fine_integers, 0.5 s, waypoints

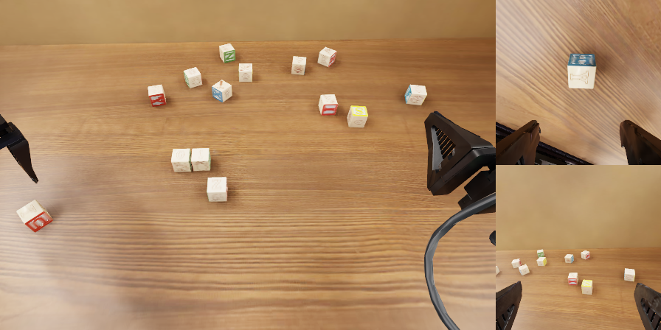R 243 -236 210, 99 13 1, 13 -99 -9, 91. L 251 332 95, -18 -14 -97, 72 -70 -3, 61. Camera 10 9 442, 62 -1 -79, -2 -100 -1
24333,-23583,20956,-21087,-420,-21091,9120,25108,33166,9506,28178,11991,-3488,6150

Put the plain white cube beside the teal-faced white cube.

24332,-23584,20969,-21073,-421,-21105,9120,25057,32661,6663,27736,11890,-3945,6164
